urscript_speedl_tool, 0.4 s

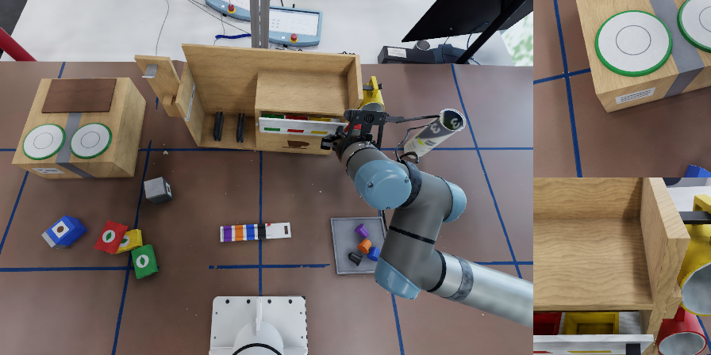R 211 596 339, 4 71 71, 100 1 -6, 13. L -711 608 170, 3 95 31, 98 3 -20, 68. Camera 811, 2 94 34, 100 -2 0

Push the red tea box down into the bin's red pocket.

speedl(in_tool([-0.046, 0.000, -0.009, 0.00, 0.50, 0.00]), a=5) # right
rq_move(255) # right
speedl(in_tool([-0.133, 0.246, 0.031, -0.04, 0.45, 0.05]), a=5) # left
rq_move(59) # left
